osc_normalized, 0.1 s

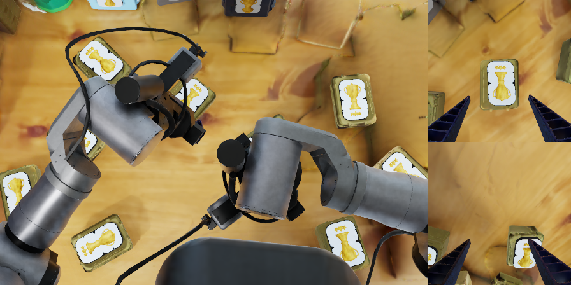R 275 -63 78, 0 0 -100, 73 68 0, 92. L 399 99 72, 36 -25 -90, -56 -83 0, 92. Camera 136 10 1130, 19 2 -98, 9 -100 0

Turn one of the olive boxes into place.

[0.035, 0.003, -0.001, 0.035, 0.007, -0.012, -0.79, 0.024, -0.018, -0.055, 0.000, 0.000, 0.000, -0.77]
